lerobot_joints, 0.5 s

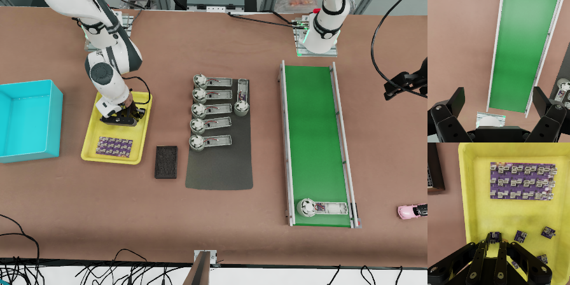R joints 27 18 -2 -141 2 158 27, 433 -326 18, 0 0 -100, -7 -100 0, 25. L joints -2 2 -1 -87 3 86 -11, 551 508 466, -4 5 -100, 12 -99 -6, 88. Camera 885 23 1039, -32 0 -95, -2 100 1
{"right_j1.pos": 26.6, "right_j2.pos": 17.8, "right_j3.pos": -1.9, "right_j4.pos": -140.5, "right_j5.pos": 1.7, "right_j6.pos": 157.6, "right_j7.pos": 27.2, "right_grip.pos": 28, "left_j1.pos": -1.6, "left_j2.pos": 2.2, "left_j3.pos": -0.5, "left_j4.pos": -87.1, "left_j5.pos": 2.7, "left_j6.pos": 85.9, "left_j7.pos": -10.7, "left_grip.pos": 100}

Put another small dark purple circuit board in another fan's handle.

{"right_j1.pos": 26.9, "right_j2.pos": 13.8, "right_j3.pos": -2.1, "right_j4.pos": -141.1, "right_j5.pos": 1.3, "right_j6.pos": 154.2, "right_j7.pos": 27.7, "right_grip.pos": 0, "left_j1.pos": -1.6, "left_j2.pos": 2.2, "left_j3.pos": -0.5, "left_j4.pos": -87.1, "left_j5.pos": 2.7, "left_j6.pos": 85.9, "left_j7.pos": -10.7, "left_grip.pos": 100}
